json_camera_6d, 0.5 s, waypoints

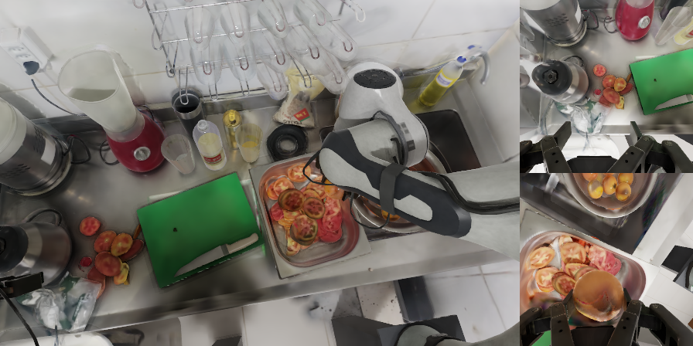R 195 40 820, 2 58 82, 65 61 -45, 67. L -463 207 607, -3 10 99, 99 -15 5, 88. Camera 1207, 0 -35 -94
{"right": {"position": [0.195, 0.040, 0.820], "rotation": [0.759, -0.541, 0.364, 0.651, 0.614, -0.446], "gripper": 0.067}, "left": {"position": [-0.463, 0.207, 0.607], "rotation": [-0.153, -0.984, 0.094, 0.988, -0.149, 0.049], "gripper": 0.088}}

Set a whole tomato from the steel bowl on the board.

{"right": {"position": [-0.016, 0.066, 0.805], "rotation": [0.781, -0.532, 0.327, 0.623, 0.630, -0.463], "gripper": 0.066}, "left": {"position": [-0.463, 0.207, 0.607], "rotation": [-0.154, -0.984, 0.094, 0.988, -0.149, 0.050], "gripper": 0.087}}
